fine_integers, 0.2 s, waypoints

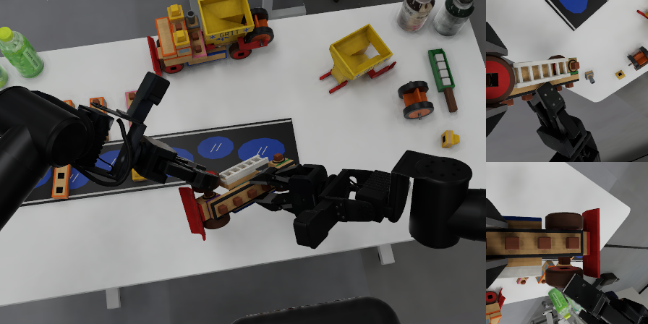R 377 -20 203, 34 78 -52, 77 9 64, 31. L 402 76 242, -28 -78 -57, -58 -33 74, 51. Camera 140 51 1113, 30 -5 -95, -16 -99 0
37663,-2013,20314,-14067,-22018,-14452,3127,40182,7610,24189,20056,-8411,607,5133

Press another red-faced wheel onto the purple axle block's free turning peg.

37655,-1994,20316,-14051,-22024,-14471,0,40045,7585,24142,19955,-8532,690,1022
